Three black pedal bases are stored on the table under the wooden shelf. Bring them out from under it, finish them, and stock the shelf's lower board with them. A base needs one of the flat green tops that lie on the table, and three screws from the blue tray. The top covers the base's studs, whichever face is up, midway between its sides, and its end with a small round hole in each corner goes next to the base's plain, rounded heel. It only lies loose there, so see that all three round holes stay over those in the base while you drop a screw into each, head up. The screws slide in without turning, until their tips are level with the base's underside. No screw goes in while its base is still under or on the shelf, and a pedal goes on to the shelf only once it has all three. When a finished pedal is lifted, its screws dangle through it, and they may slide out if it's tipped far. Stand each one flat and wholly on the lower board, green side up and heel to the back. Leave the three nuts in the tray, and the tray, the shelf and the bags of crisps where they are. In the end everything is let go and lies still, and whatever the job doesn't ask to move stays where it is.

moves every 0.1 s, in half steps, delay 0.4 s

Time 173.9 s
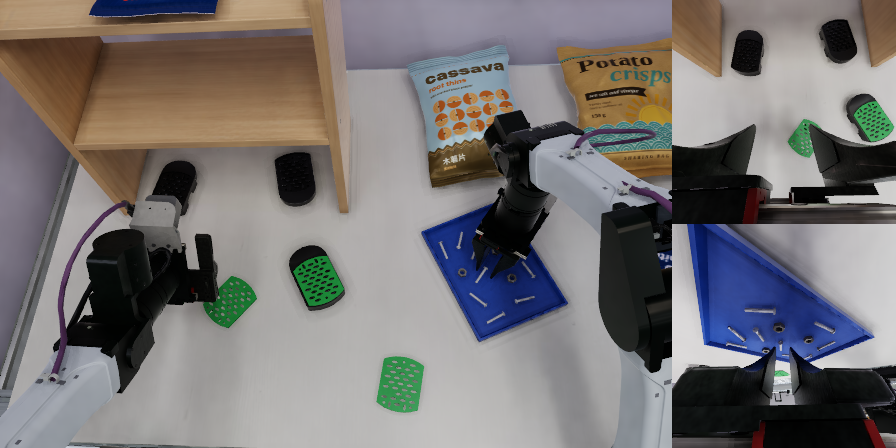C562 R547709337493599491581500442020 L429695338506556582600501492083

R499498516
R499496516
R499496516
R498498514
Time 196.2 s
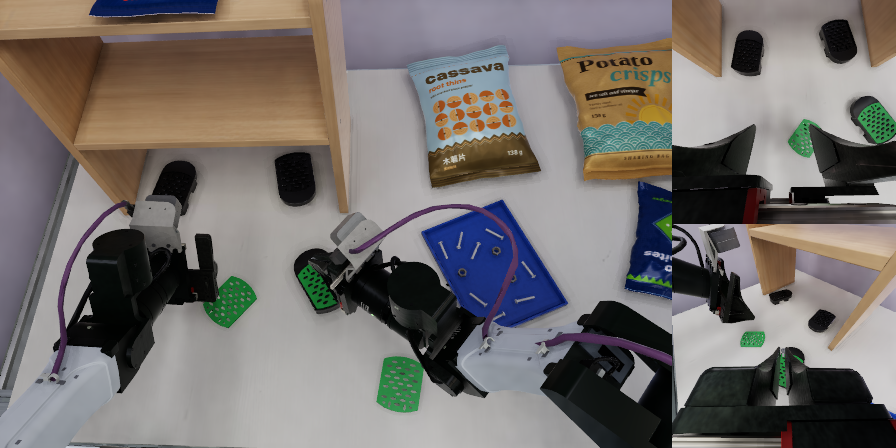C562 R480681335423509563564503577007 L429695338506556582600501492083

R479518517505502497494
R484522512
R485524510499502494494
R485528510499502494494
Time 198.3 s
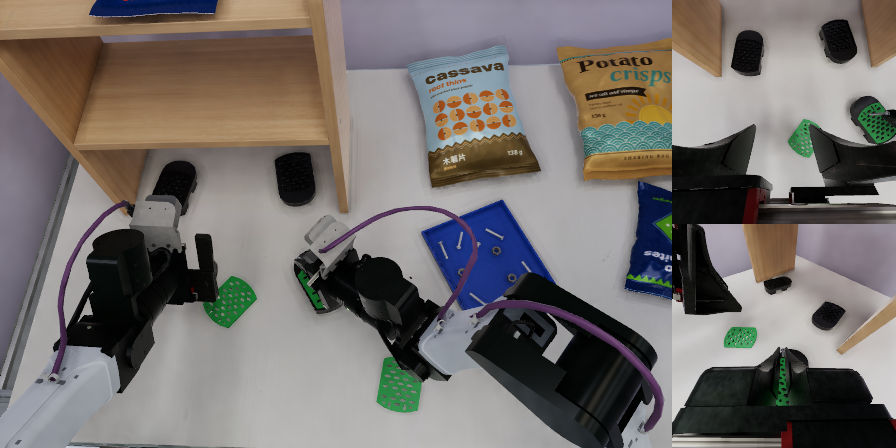C562 R474694340425515564565499576007 L429695338506556582600501492083

R501506497498500501494
R501512497496500500494
R501512497
R501510497
R501510497
R501512497
R503516496496500500494
R503516496
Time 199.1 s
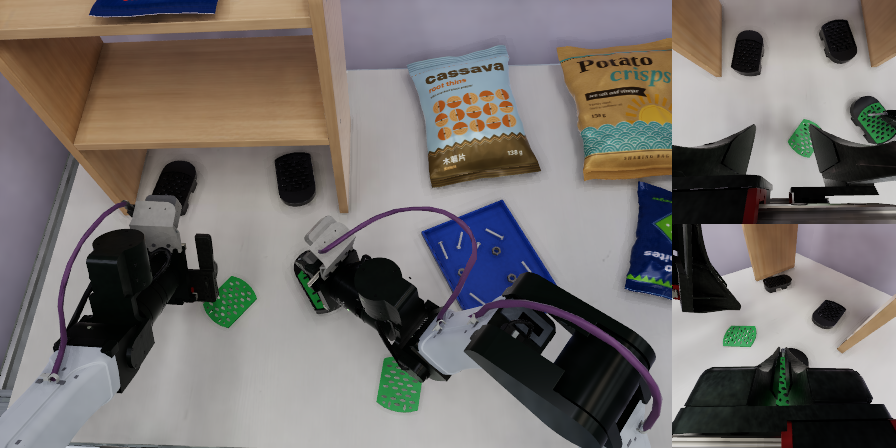C562 R474695340425516564565499576007 L429695338506556582600501492083

R503514496496500500494
R503514496
R501514497
R501516497496500500494
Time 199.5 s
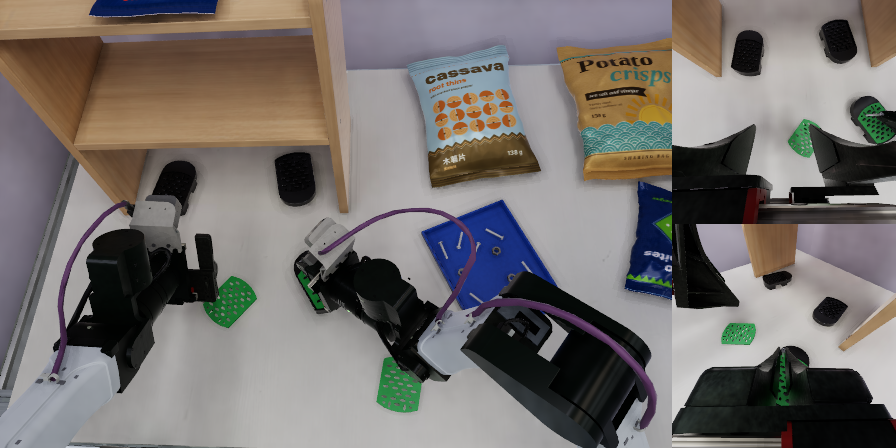C562 R474697340425517564565499576007 L429695338506556582600501492083

R501514497
R499510498
R499514498496500500494
R499516498
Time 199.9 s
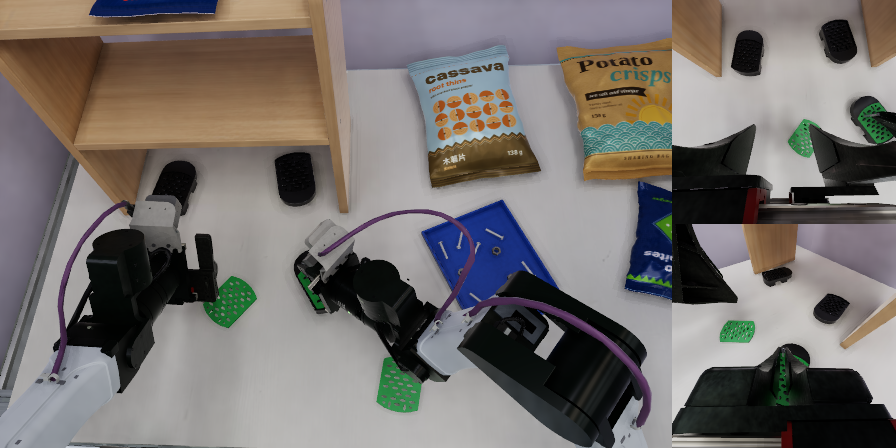C562 R475699340425519564565499576007 L429695338506556582600501492083

R501516497
R501516497
R501516497
R501516497
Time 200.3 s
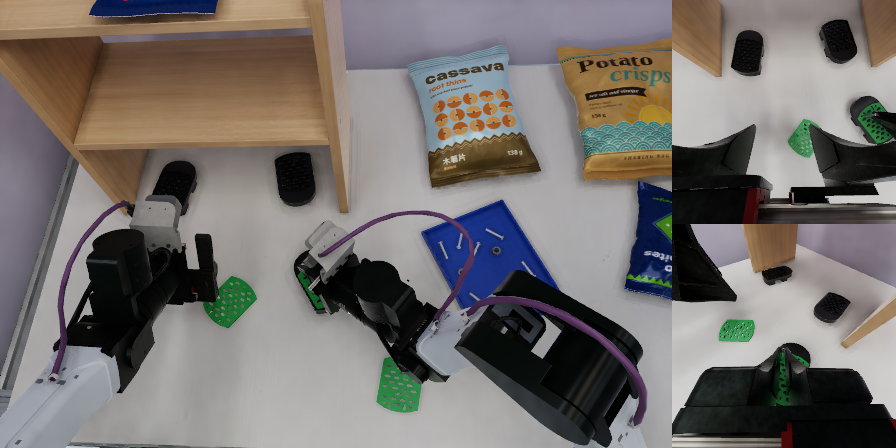C562 R475699340425519564565499576007 L429695338506556582600501492083

R501516497
R503516496
R503514496
R503510496
R503508496
R503508496
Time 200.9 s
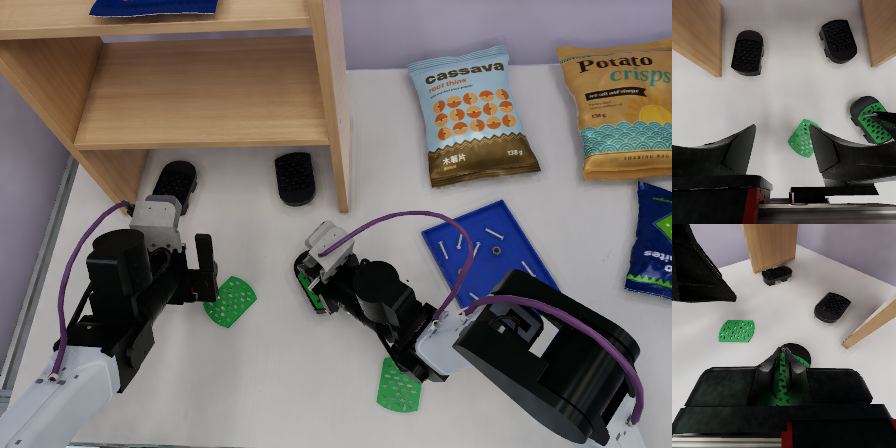C562 R474700340425519564565499576007 L429695338506556582600501492083

R503508496
R501508497
R504508498
R504508498
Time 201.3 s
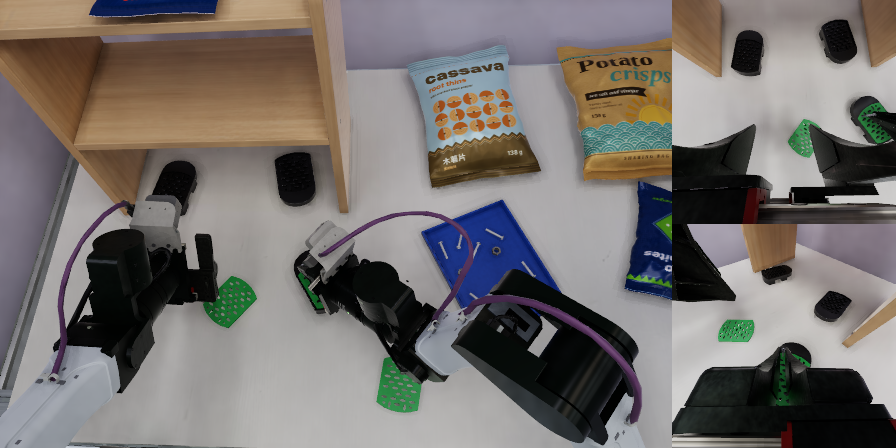C562 R474700340425519564565500576007 L429695338506556582600501492083

R504508498
R502508499
R502508499
R502508499
R503512496
R504516498497498495494
R504516498
R504516498
R503516496
R504516498
R503514496
R503514496
R503514496
R503514496
R502512499
R502510499
R502510499
hold
R498482505504504505494
R500482504504504505494
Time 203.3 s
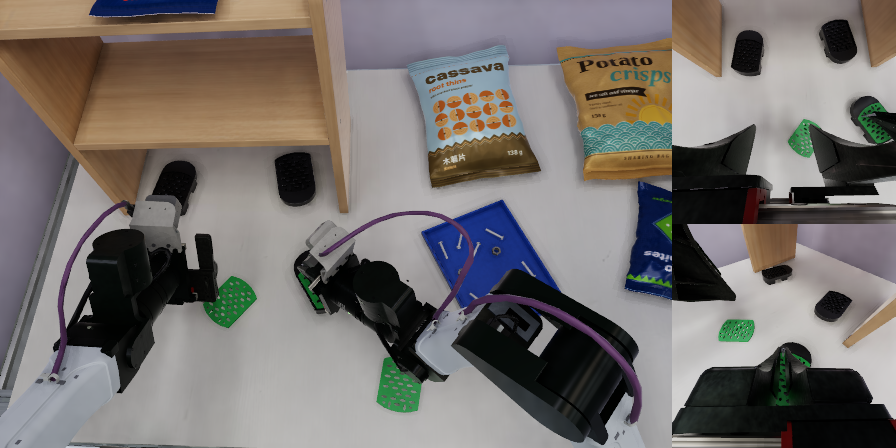C562 R474701340425520563564500577007 L429695338506556582600501492083

R500484504504504505494
R500484504504502505494
R500484504503502505494
R499486503
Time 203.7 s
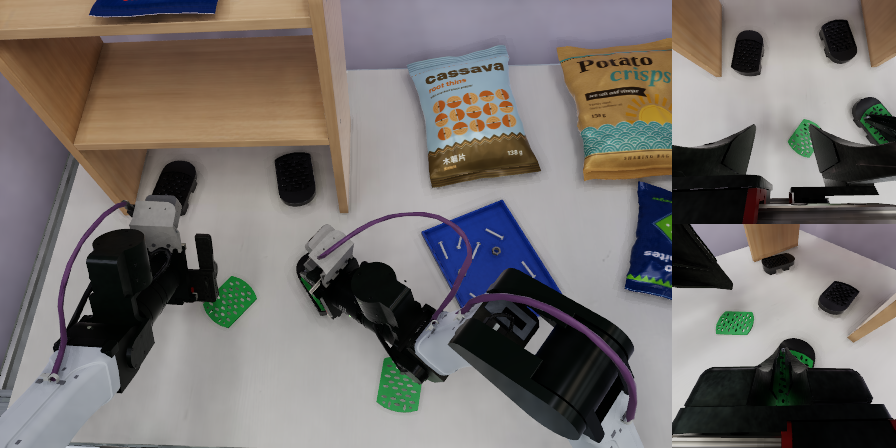C562 R475704339425524562564500577007 L429695338506556582600501492083

R499486503
R500486504
R499486503504502503514
R499486503504502503510
R499486503504502503508
R495480504505500506500
R495480504505500506500
R495482503505500506500
R495482503505500506500
R495466503506500508500
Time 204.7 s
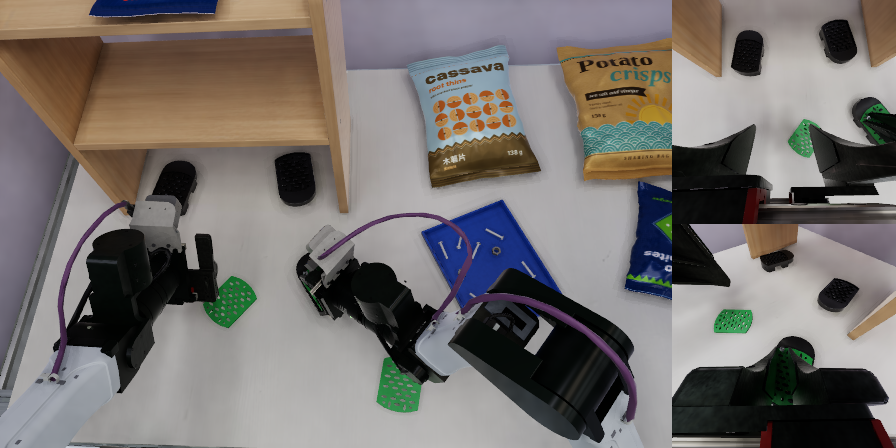C562 R475705339426525562564500577016 L429695338506556582600501492083

R495452503507500510500
R506434504505502506500
R515408504503504505500
R533420508492510493500
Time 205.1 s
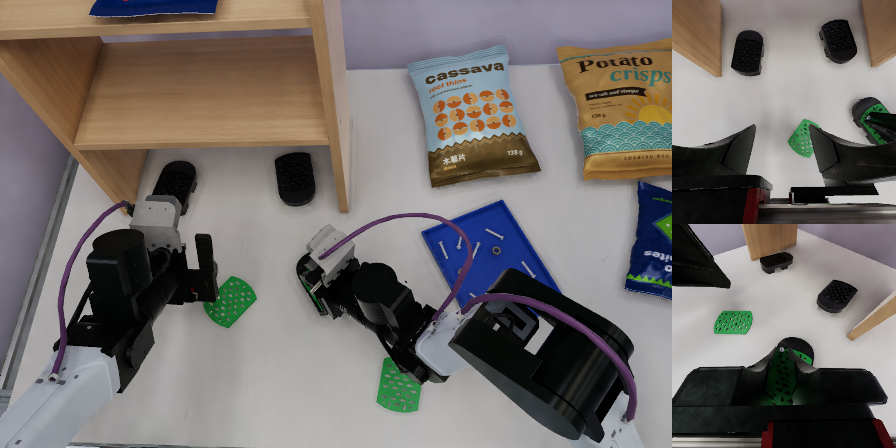C562 R475704339426523563565500576016 L429695338506556582600501492083

R549450514480514478500
R565498515467518465500
R575532517456520457500
R577536516454520456500
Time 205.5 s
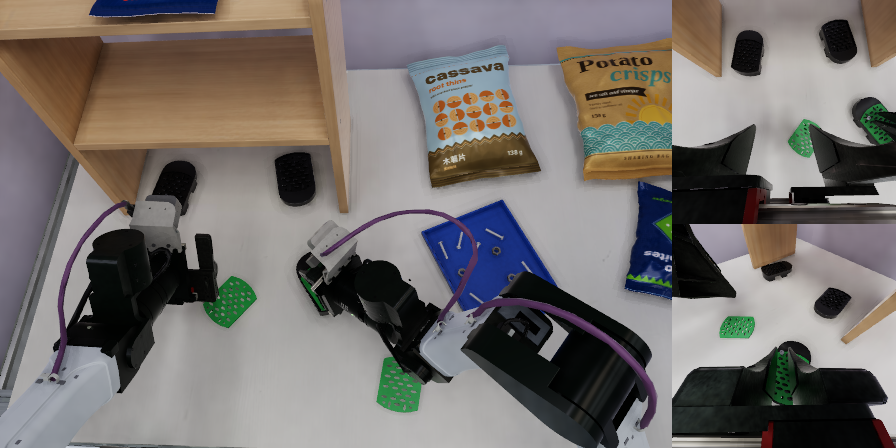C562 R476697339426521563565500576016 L429695338506556582600501492083

R575528512452520457500
R575520508453520459500
R578516504452520461500
R582518500450520462500
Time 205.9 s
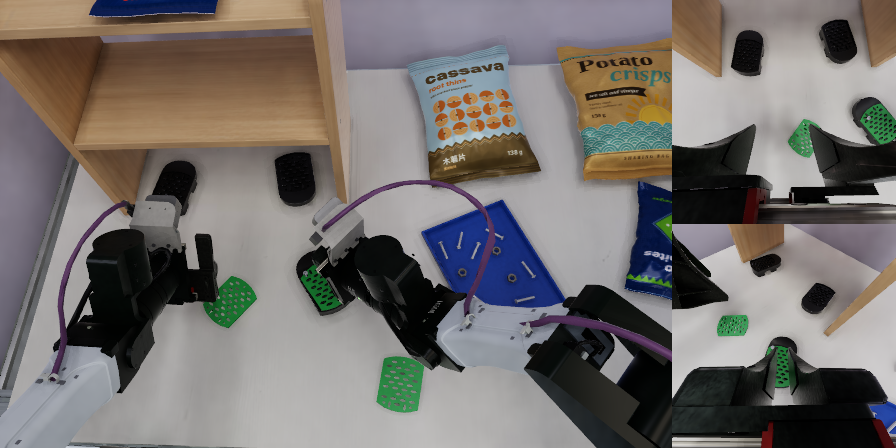C562 R483693340434537565570500572016 L429695338506556582600501492083

R585518496450520462500
R584516494448520463500
R583524493446520462500
R586538489440520460500
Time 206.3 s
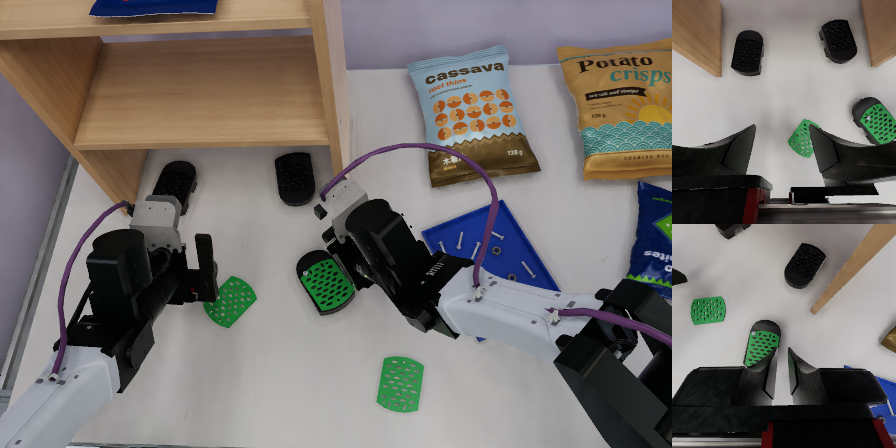C562 R492696343448560561576500565016 L429695338506556582600501492083

R590548483438520459500
R592546475436520460504
R591538471436518465500
R588530470437518466500
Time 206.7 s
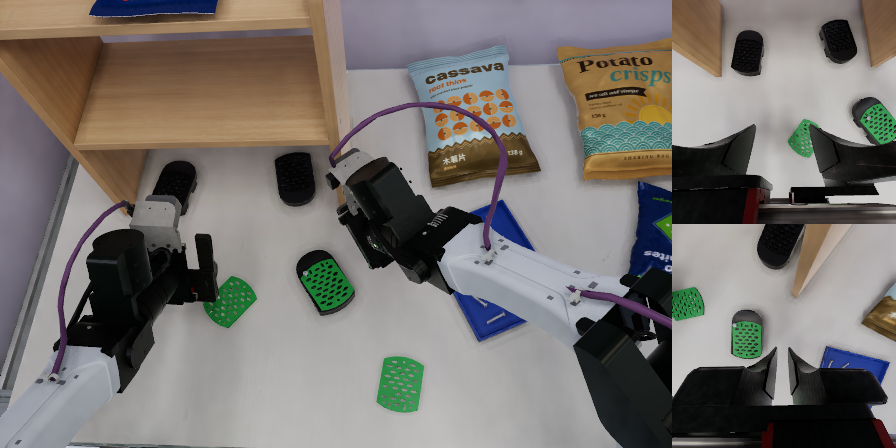C562 R501694346463577552582500558016 L429695338506556582600501492083

R587526468436518469500
R586522467434518470500
R584518463433518473500
R566510457445514478500
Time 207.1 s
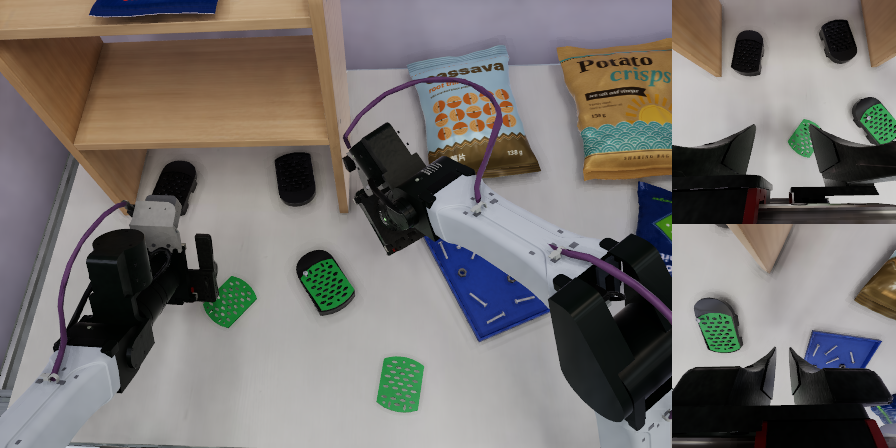C562 R512698348481592536587498550019 L429695338506556582600501492083

R561510452446512482500
R556506450449512483500
R548504461453510485500
R539504461461508488500
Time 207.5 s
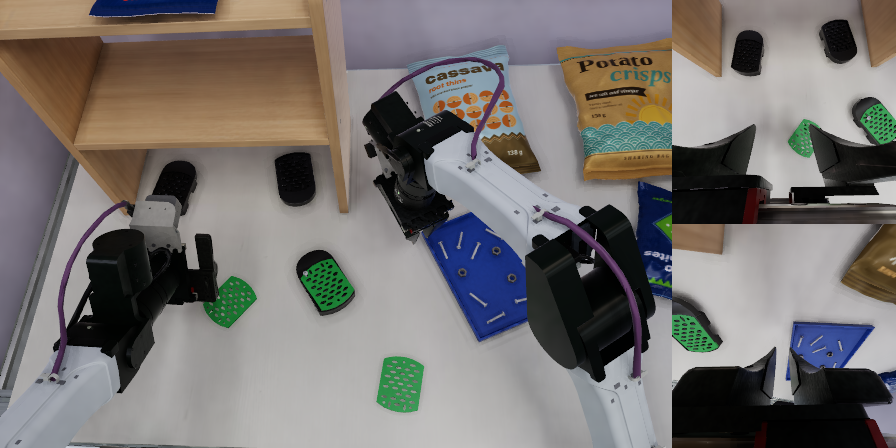C562 R521701351495599516591498542019 L429695338506556582600501492083

R536508456464508491500
R531506458470506493500
R522508467475506494500
R518512473478504495500
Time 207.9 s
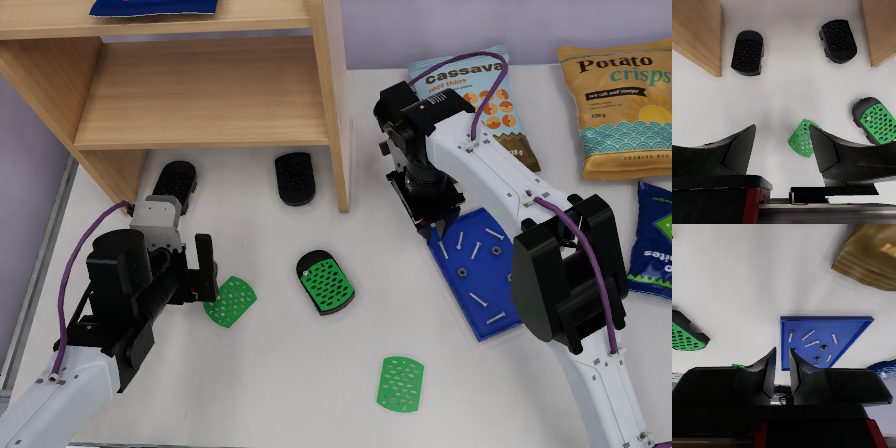C562 R527702351501600501592498538019 L429695338506556582600501492083

R518516473478506495500
R521514474478506495500
R517508476479506497500
R515502477481504498500
